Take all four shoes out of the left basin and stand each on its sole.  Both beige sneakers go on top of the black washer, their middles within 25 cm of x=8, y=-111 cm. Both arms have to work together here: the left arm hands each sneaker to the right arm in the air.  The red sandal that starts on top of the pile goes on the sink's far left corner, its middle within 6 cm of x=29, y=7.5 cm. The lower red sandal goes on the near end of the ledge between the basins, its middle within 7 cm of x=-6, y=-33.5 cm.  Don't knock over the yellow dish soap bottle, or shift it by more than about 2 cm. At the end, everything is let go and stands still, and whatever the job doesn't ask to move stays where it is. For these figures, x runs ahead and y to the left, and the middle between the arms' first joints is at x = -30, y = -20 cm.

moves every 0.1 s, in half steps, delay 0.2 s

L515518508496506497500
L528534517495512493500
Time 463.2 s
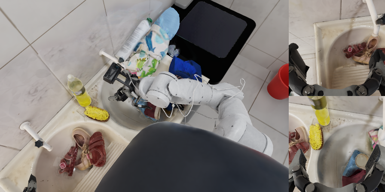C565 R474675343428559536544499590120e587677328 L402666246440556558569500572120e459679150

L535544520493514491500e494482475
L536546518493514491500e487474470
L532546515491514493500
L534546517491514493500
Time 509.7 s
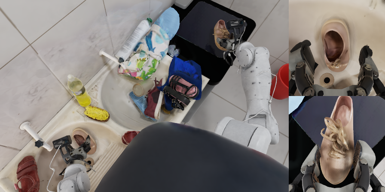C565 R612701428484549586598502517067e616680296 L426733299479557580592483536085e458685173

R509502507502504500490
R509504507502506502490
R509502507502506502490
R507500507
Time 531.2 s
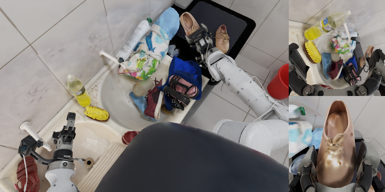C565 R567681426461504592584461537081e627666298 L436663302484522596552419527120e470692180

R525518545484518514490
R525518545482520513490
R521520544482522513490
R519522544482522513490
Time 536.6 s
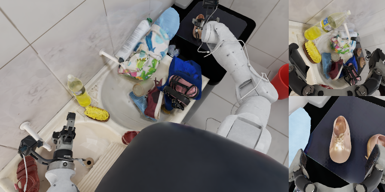C565 R589695454508550586599503490119e610663325 L436663302484522596552419527120e470692180

R503506496
R502506498
hold
hold
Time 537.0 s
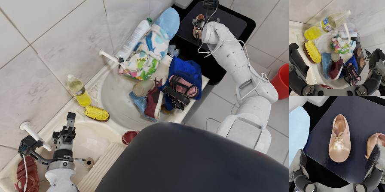C565 R589696454508551586599503490119e610663325 L436663302484522596552419527120e470692180

hold
hold
hold
hold
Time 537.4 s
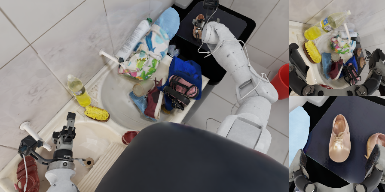C565 R589696454508551586599503489119e610663325 L436663302484522596552419527120e470692180

hold
hold
hold
hold
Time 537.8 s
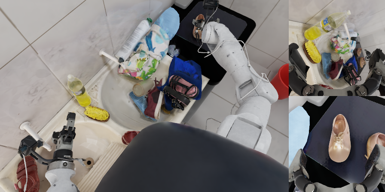C565 R589696454508551586599503489119e610663325 L436663302484522596552419527120e470692180

hold
hold
hold
hold
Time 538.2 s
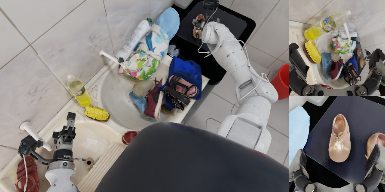C565 R589696454508551586599503489119e610663325 L436663302484522596552419527120e470692180

done
